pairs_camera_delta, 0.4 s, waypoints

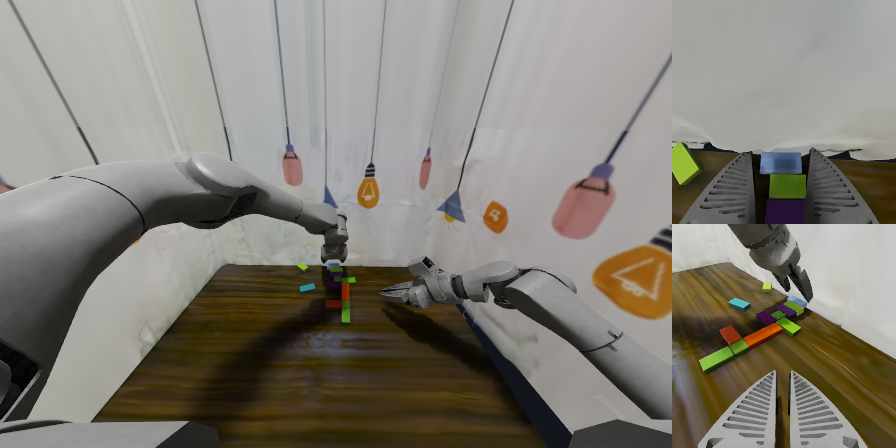R 171 240 669, -57 34 75, 66 -34 66, 15. L -12 164 871, -4 47 88, 100 -2 5, 71. Base. Camera 584, 0 -89 -45

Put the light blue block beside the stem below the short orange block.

R: position x=+0 y=-1 z=-1 rotation rx=-0.1 ry=-0.2 rz=+0.2 grip=+2 | L: position x=+2 y=+4 z=+1 rotation rx=-0.2 ry=+0.1 rz=-0.1 grip=+1 | base forward=+0 left=+0 turn_left=+0.0
